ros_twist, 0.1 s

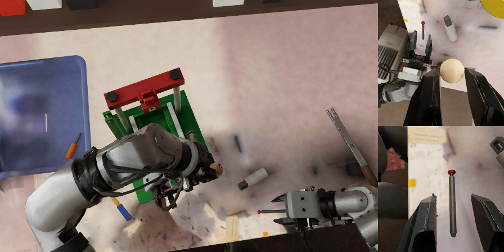R 161 -166 16, 3 73 -68, 100 -4 -1, 33. L 235 -31 159, -8 -55 -83, 98 12 -18, 23. Camera 107 22 899, 27 -3 -96, -9 -100 0

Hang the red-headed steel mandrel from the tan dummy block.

right_twist: {linear: {x: -0.003, y: 0.003, z: -0.008}, angular: {x: 0.00, y: 0.00, z: 0.00}}
right_gripper: {position: 0.033}
left_twist: {linear: {x: 0.002, y: -0.002, z: 0.003}, angular: {x: 0.00, y: 0.00, z: 0.00}}
left_gripper: {position: 0.000}
